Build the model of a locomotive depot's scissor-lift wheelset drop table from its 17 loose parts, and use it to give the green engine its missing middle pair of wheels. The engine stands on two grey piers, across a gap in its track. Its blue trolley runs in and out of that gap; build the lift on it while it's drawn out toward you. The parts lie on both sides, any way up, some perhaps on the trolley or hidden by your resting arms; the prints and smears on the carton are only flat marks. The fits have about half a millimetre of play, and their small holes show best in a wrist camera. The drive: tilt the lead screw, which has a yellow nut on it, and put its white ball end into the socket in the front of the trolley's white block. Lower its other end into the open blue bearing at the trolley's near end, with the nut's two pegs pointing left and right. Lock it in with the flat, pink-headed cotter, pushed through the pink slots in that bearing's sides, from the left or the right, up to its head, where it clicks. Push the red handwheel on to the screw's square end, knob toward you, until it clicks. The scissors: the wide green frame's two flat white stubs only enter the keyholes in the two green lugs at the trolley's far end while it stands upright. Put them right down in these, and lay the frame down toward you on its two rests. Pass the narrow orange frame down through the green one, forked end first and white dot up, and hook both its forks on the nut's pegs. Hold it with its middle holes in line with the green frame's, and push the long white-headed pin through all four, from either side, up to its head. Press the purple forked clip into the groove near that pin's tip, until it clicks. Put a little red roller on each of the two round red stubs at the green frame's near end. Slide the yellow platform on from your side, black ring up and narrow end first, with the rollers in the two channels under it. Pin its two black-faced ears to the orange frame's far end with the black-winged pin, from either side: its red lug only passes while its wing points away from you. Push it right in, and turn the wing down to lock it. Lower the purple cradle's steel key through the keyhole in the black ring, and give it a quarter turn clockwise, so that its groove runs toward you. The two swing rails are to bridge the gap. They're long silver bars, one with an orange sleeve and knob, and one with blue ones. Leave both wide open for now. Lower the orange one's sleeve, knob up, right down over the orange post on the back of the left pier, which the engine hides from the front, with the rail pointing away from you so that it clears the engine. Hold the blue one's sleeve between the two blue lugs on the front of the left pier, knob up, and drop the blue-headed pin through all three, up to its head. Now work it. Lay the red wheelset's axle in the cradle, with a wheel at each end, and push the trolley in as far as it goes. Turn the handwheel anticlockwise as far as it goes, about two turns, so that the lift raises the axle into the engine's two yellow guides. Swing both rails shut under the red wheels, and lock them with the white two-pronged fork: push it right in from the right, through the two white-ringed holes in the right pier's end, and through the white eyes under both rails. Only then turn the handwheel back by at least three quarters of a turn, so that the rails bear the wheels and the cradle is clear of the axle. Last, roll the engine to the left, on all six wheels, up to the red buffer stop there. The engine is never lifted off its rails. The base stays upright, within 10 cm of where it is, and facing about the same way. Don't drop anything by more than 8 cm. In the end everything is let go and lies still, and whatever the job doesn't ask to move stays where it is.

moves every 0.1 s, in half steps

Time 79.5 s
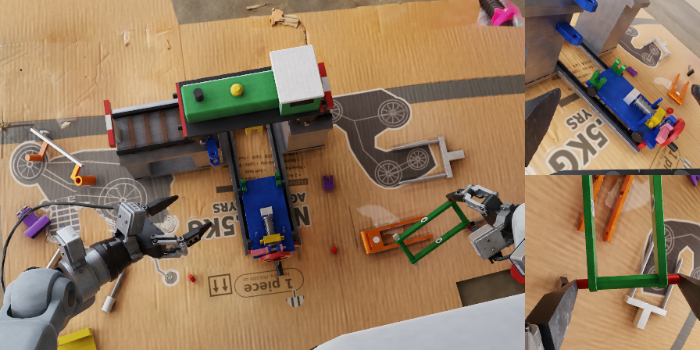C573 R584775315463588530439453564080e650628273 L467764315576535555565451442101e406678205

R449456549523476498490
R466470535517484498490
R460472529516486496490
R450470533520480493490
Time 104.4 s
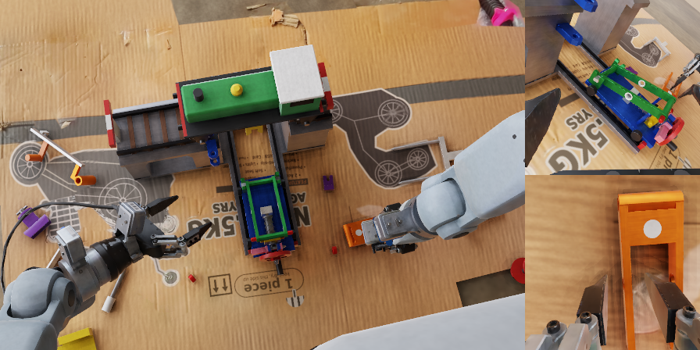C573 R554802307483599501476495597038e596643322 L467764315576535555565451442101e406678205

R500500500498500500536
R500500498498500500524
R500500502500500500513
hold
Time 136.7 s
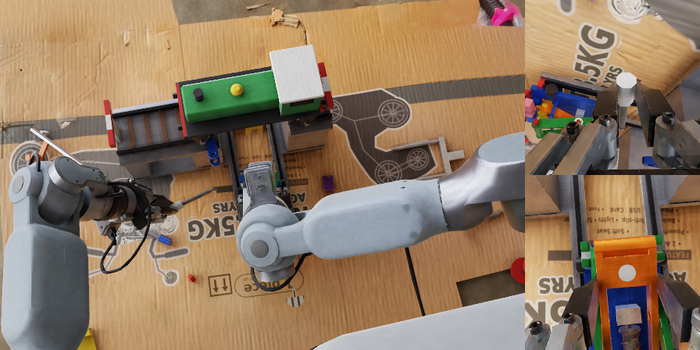C573 R496783327498590544599496515046e580680302 L454782318550586511455515588015e430696223

L504498516
L507498506498506500490
L513500499494510499490
L515500498492510498490
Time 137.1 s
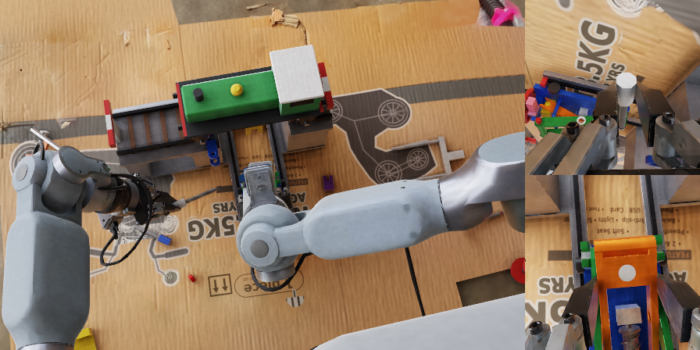C573 R496783327498590544599496515046e580680302 L456781319551586506460517590015e429695227

L515498500492510498490
L513500497492512498490
L508500500496508499490
hold
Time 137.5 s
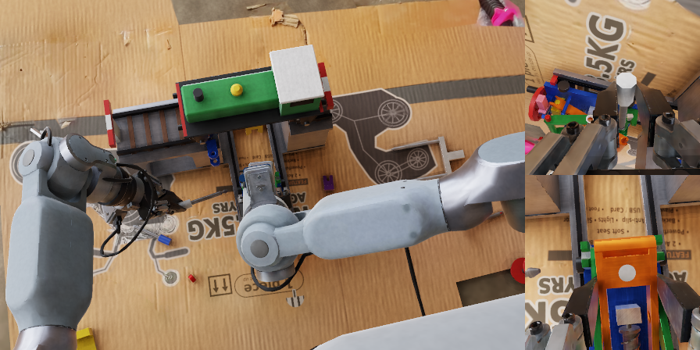C573 R496783327498590544599496515046e580680302 L458781318552585500466521591015e429695232

Le489494501
Le489494501
hold
hold
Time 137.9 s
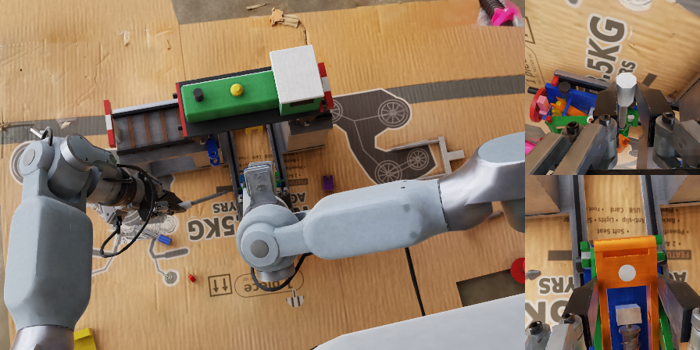C573 R496783327498590544599496515046e580680302 L458782318552585499466522592015e428694232

hold
hold
L484484504506496500490
L470470505512492503490
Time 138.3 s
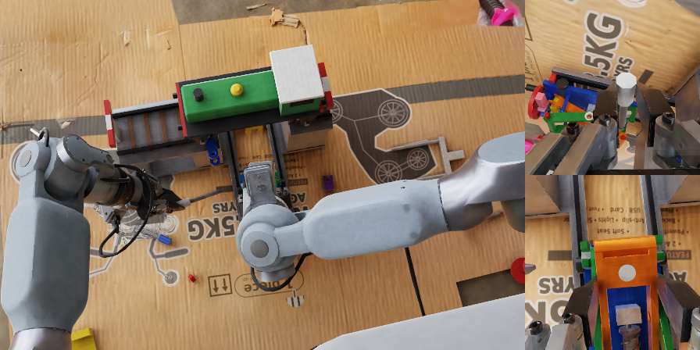C573 R496783327498590544599496515046e580680302 L457780319552585503464519591015e427694229

L445448505521488505490
L436432507530486505490
L427424504533484508490
L431422503533484508490
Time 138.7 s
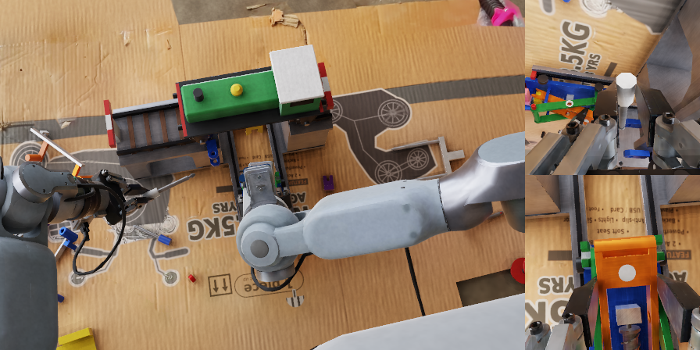C573 R496783327498590544599496515046e580680302 L443767321547585525454499589015e422692215

L471456491516496504490
L505488479498508500490e508504494
L527510482490512498490e514510520
L522512495490508498490
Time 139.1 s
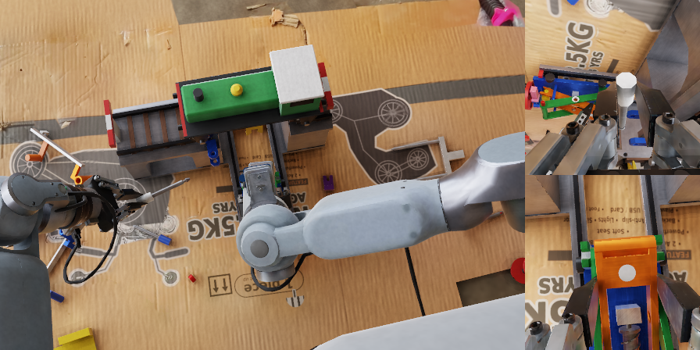C573 R496783327498590544599496515046e580680302 L443764318547585524457499590015e423692211

L517512498490506498490
L516512496492504498490
L514512495494504499490
L514512495494506499490
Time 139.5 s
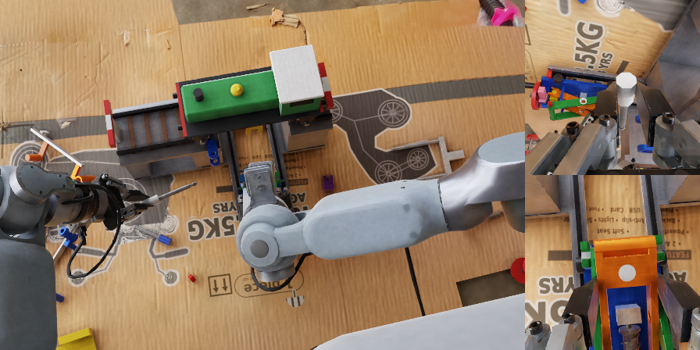C573 R496783327498590544599496515046e580680302 L446766317549585518460504592015e423692215

L513510497494506499490
L513510497494504499490
L511506497
L507502498
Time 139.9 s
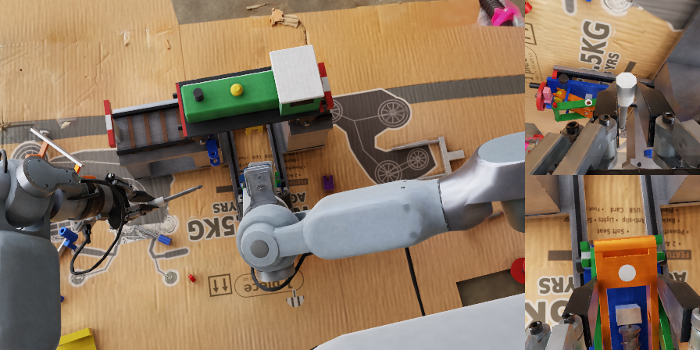C573 R496783327498590544599496515046e580680302 L448768317550586514462507592015e423692218

Le491496504
Le491496504
hold
hold
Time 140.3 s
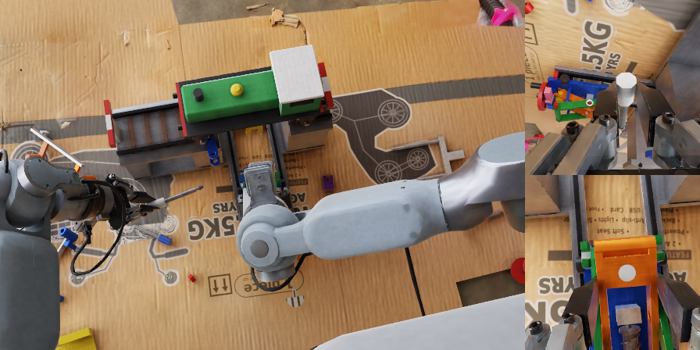C573 R496783327498590544599496515046e580680302 L448768316550586514462507592015e422692217

hold
L486486505504498501490
L471472507510494502490
L446452509517490504490
L432440508521486505490
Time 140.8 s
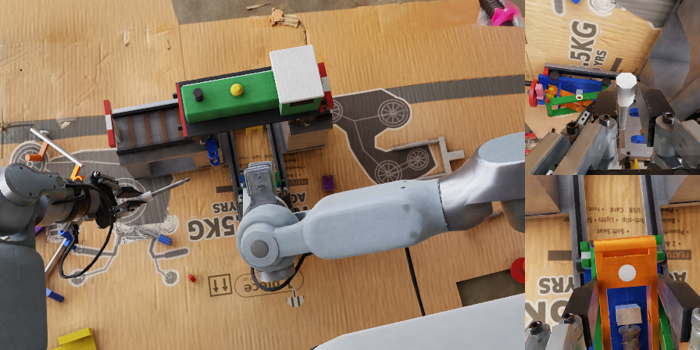C573 R496783327498590544599496515046e580680302 L441761319547585523458499591015e420691212

L445450505521486505490
L467464500519490505490
L511504488500502500490
L534530486486510497490e515514529
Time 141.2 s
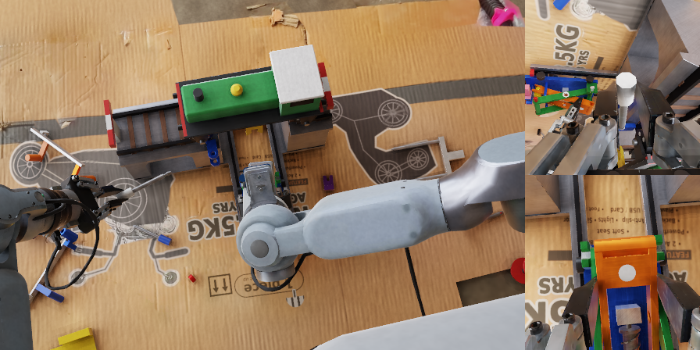C573 R496783327498590544599496515046e580680302 L437757318545584530455492589015e420689206

L541536492483512496490e514516543
L528522497489506495490
L517518498490504498490
L518520494490506498490
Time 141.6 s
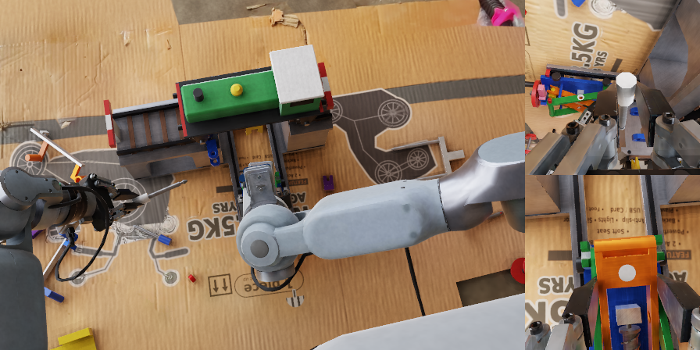C573 R496783327498590544599496515046e580680302 L443762317548585521459501591015e422691213

L522520495490506498490
L517518496492504498490
L515514498494504499490
L512512495494504499490e490494514
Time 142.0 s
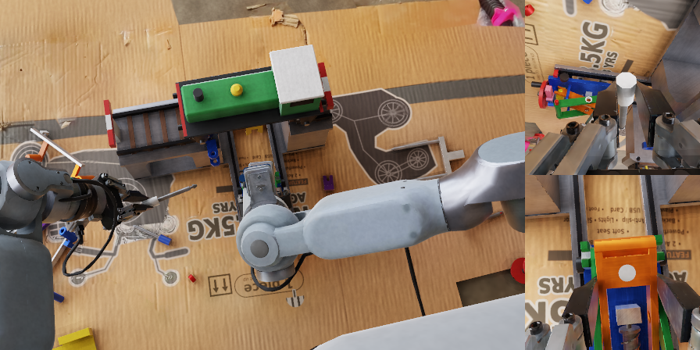C573 R496783327498590544599496515046e580680302 L446765316550586515463506593015e422692216

L511510497494504499490e488494514
L509512496494504499490
L509510496494502499490
L507506498
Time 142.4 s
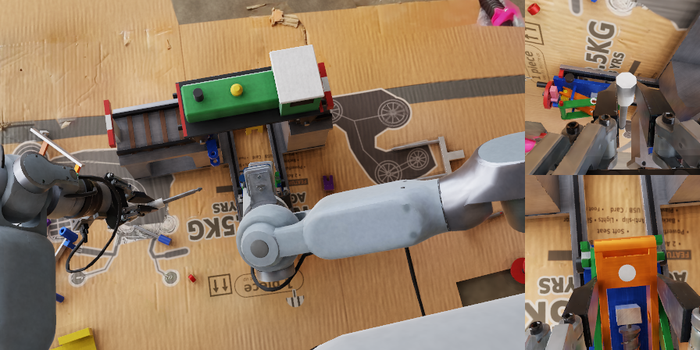C573 R496783327498590544599496515046e580680302 L448767316550586511464509593015e421691219

L502502499
hold
hold
L485488500506498501490
L470474505510494502490
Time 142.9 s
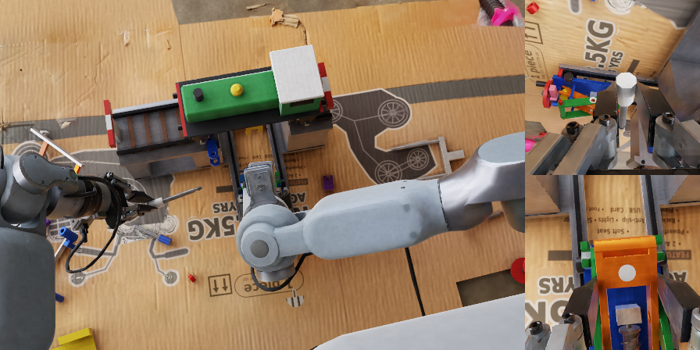C573 R496783327498590544599496515046e580680302 L446765316550586513464507593015e421691217

L446452509519488505490
L433438514525484506490
L445450507525484506490
L464466505523486506490
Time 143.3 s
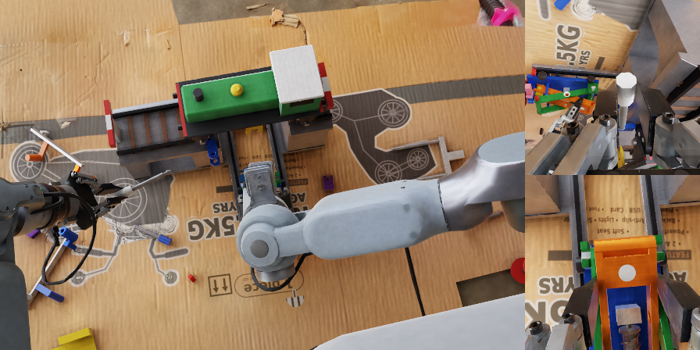C573 R496783327498590544599496515046e580680302 L435756319544584532454491588015e419689208

L510506492502500500490
L536530488486510497490e513514530
L543536492483512494490e514516545
L527522499489506495490
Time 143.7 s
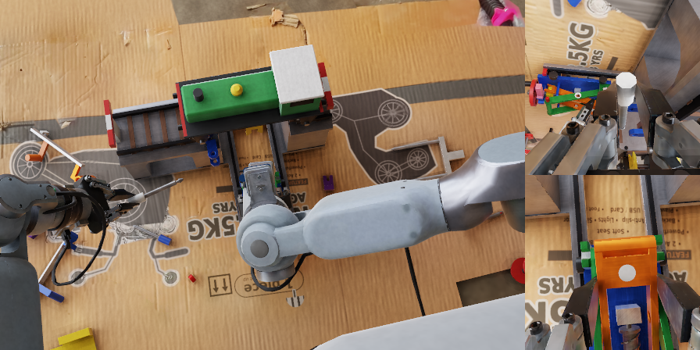C573 R496783327498590544599496515046e580680302 L441760317547585524458497591015e421691210

L519518499490506498490
L519520497490506498490
L521520497490506498490
L517516496492504498490
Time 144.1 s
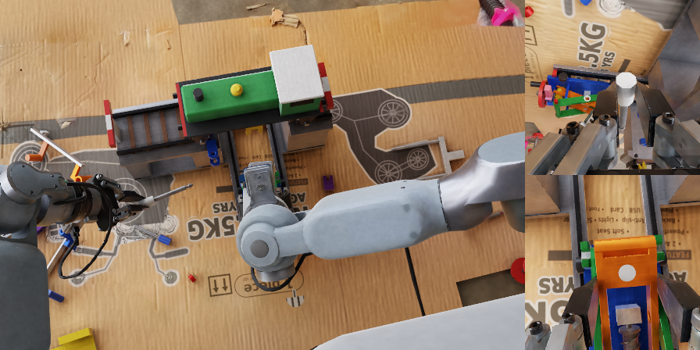C573 R496783327498590544599496515046e580680302 L444764316549585517462504592015e422691215

L513512497494504499490
L511512497494504499490
L511510499494504499490e490494514
L513510499e489494512
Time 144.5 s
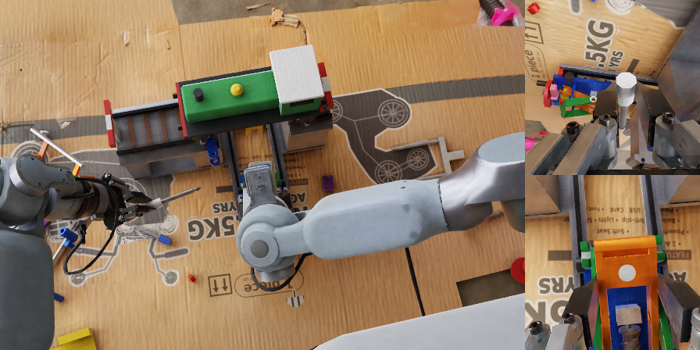C573 R496783327498590544599496515046e580680302 L447766316551585512464508593015e421691218

L507510498496502501490
L505506497
hold
hold
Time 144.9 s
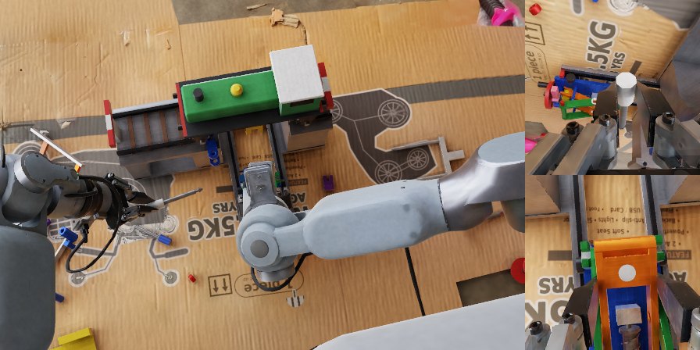C573 R496783327498590544599496515046e580680302 L448767315550586510465509593015e420691218

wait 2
L485486502506498501490
L470472505512494503490
L446452511519488505490
L435438513526484504490
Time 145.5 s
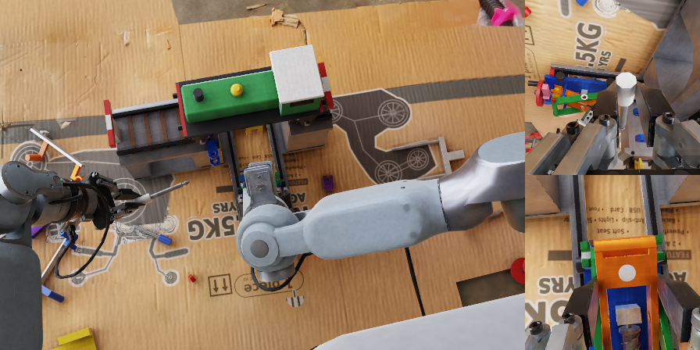C573 R496783327498590544599496515046e580680302 L441760317548585522459500591015e419690213

L444450509525484506490
L464468503521486505490
L510504494502500500490e523512491
L535530490486510497490e517516531
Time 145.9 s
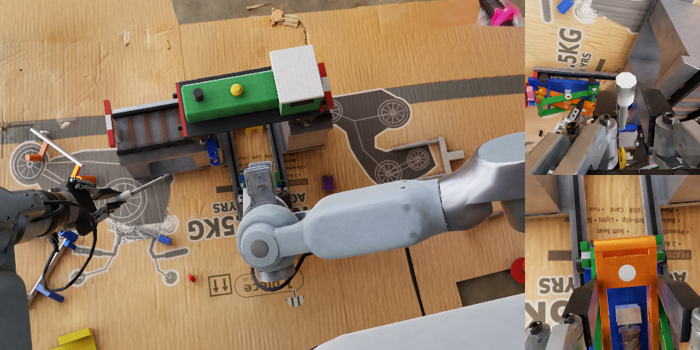C573 R496783327498590544599496515046e580680302 L437757317545584530455492589015e420689206

L544534497485510494490
L523522498490506498490
L519520497490506498490
L519518497490506498490
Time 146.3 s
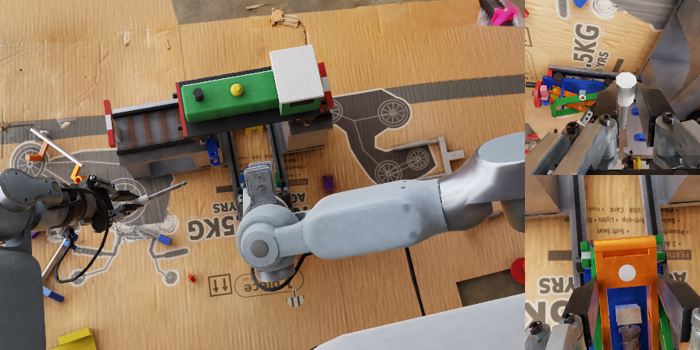C573 R496783327498590544599496515046e580680302 L442762316548585520460501592015e421691212

L521518497490506498490
L517516498492504498490
L513512499494504499490
L511510499494504499490
